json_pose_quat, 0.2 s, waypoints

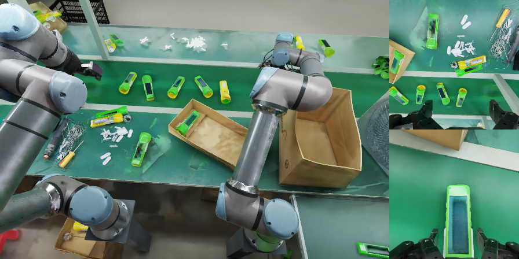R 765 -428 31, -17 -4 -98, -23 97 0, 63. L 372 370 420, 46 1 -89, -3 100 0, 88. Camera -176 -35 936, 57 3 -82, 7 -100 1
{"right": {"position": [0.765, -0.428, 0.031], "rotation": [0.087, 0.113, -0.990, 0.010], "gripper": 0.063}, "left": {"position": [0.372, 0.370, 0.420], "rotation": [0.236, -0.014, 0.972, 0.003], "gripper": 0.088}}

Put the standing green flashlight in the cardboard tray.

{"right": {"position": [0.764, -0.428, 0.024], "rotation": [0.088, 0.114, -0.990, 0.009]}}
